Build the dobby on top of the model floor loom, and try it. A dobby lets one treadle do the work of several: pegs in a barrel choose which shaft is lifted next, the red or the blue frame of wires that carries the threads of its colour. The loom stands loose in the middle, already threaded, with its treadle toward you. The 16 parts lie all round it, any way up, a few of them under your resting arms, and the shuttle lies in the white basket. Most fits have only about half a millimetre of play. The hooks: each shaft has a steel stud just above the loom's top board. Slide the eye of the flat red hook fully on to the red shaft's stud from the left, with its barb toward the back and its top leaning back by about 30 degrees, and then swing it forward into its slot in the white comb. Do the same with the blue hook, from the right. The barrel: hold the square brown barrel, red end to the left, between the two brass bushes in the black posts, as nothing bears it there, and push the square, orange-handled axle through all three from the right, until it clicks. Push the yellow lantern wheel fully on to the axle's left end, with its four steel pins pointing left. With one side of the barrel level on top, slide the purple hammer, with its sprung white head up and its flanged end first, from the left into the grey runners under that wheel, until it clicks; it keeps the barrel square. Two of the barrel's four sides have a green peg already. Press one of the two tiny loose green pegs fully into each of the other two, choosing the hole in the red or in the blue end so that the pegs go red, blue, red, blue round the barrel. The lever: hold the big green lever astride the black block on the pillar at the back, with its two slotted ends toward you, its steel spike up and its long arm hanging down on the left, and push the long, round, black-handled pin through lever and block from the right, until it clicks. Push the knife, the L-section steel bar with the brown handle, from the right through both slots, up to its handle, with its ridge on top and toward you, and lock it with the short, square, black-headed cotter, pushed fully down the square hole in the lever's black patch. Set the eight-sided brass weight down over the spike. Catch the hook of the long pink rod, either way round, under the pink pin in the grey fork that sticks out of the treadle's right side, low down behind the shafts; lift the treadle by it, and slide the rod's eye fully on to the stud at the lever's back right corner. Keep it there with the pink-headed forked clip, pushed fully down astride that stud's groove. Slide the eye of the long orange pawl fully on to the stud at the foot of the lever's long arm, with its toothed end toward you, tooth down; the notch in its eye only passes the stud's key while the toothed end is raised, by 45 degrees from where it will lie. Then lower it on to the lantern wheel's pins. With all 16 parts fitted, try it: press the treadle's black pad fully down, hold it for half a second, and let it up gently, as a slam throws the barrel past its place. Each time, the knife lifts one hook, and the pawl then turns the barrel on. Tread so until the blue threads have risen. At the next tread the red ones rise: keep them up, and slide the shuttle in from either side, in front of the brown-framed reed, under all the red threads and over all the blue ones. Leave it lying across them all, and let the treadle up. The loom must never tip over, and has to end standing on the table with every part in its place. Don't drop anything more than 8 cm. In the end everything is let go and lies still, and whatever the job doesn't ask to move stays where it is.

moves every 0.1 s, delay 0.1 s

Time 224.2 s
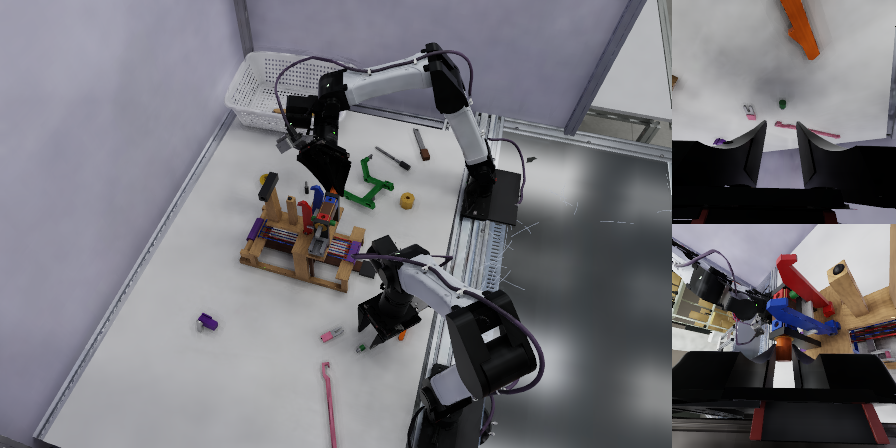C555 R498719421495524403433571521020 L516758354485598490555500416042

hold
hold
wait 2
L500505499
L499510498500499499500
L499514498
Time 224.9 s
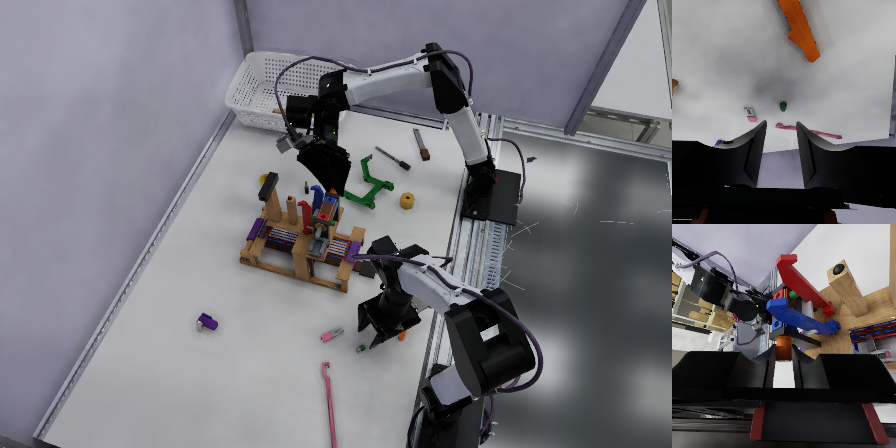C555 R498719421495524403433571521020 L516759354485598490554500416042

L498515499
L497511502
L496508503
L496508502
L496507501
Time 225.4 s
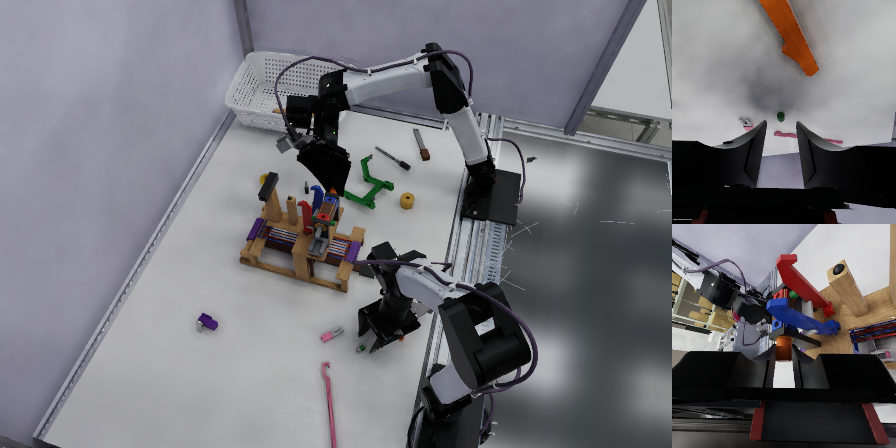C555 R498719421495524403433571521020 L517764354486598489553498415042

L496507499
L496506500
L496506500
L496506499
L496505499
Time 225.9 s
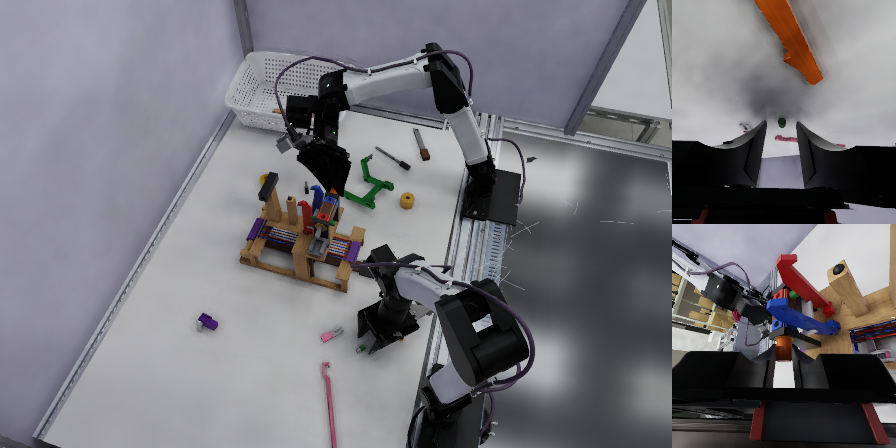C555 R498719421495524403433571521020 L516767354486598490553499415042

L497502499
L497501499
L497500499
L498500499
L498500499
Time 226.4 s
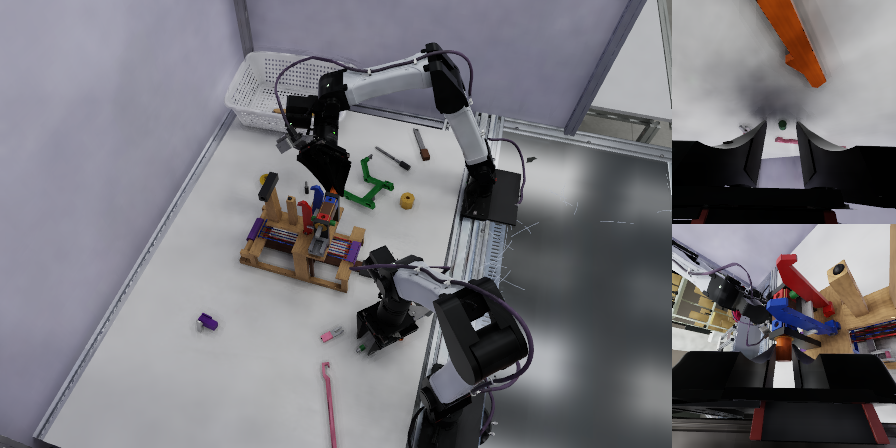C555 R498719421495524403433571521020 L516768354485598490553499415042

hold
hold
L500500500500499500460
L500500501500499500460
L500500501500499500473
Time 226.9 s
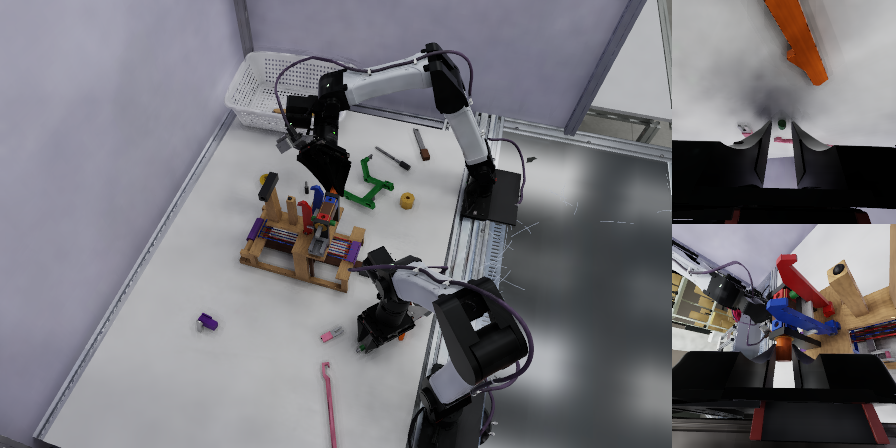C555 R498719421495524403433571521020 L515768354486598490554499416019

L500500501500499500490
L500500501500499500490
L500500501500500500490
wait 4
L500496501
L501493501
L501486502
L501479503
L500469508503499501490
L500462511505497500490
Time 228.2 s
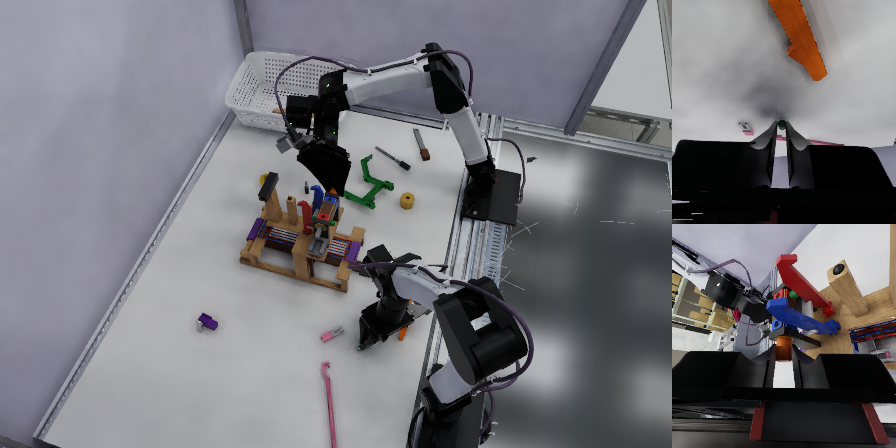C555 R498719421495524403433571521020 L515766354486598489554498416011

L500454518510493499490
L500450524514490498490
L502451527517487497490
L502452528519485496490
L502454527520483496490
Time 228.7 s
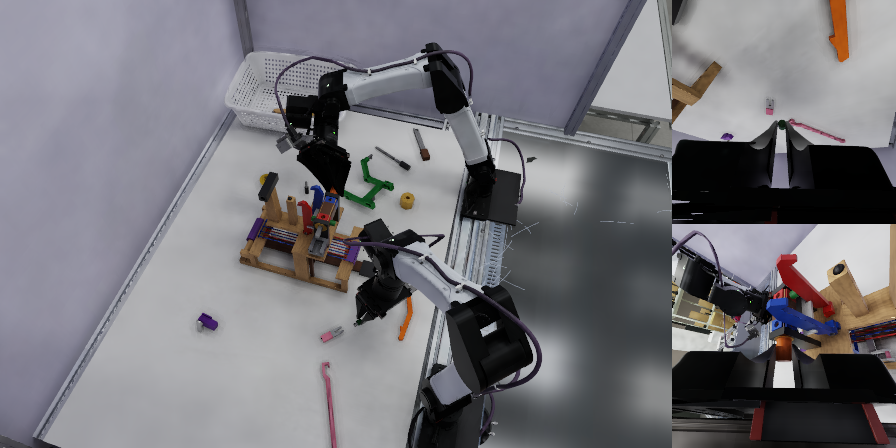C555 R498719421495524403433571521020 L514751364487599502561509421011

L500455528521482496490
L499455529522482496490
L498455530523482496490
L497455531524481496490
L496456531524481496490
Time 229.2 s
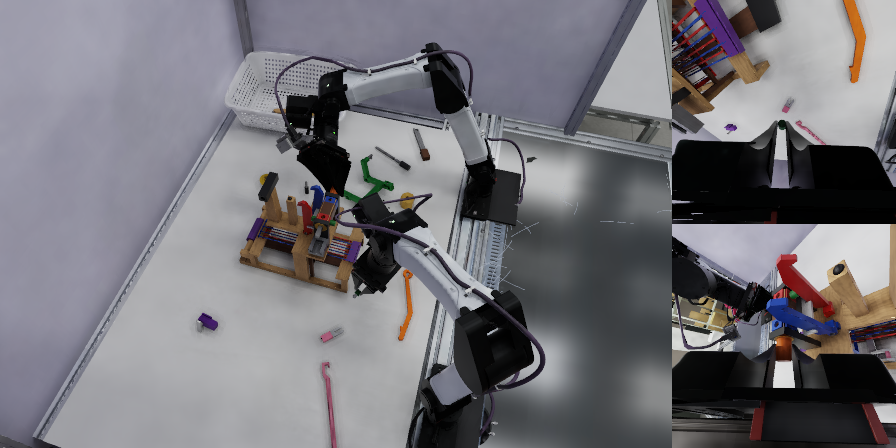C555 R498719421495524403433571521020 L512737375489597522576522438011

L494455532525481497490
L492455534525481498490
L490454536526482498490
L489454537527482499490
L487455538528481499490
